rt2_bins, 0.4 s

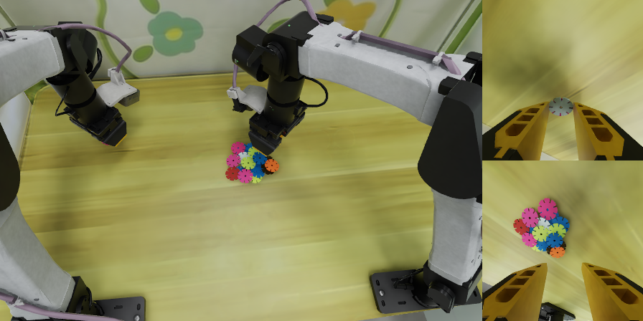R 306 -52 74, -9 1 -100, 72 -69 -7, 46. L 359 294 43, -1 -4 -100, -61 -79 4, 32. Camera -5 69 621, 44 -8 -90, -9 -99 5

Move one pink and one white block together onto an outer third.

0 128 128 127 127 128 129 131 128 127 128 127 128 128 185
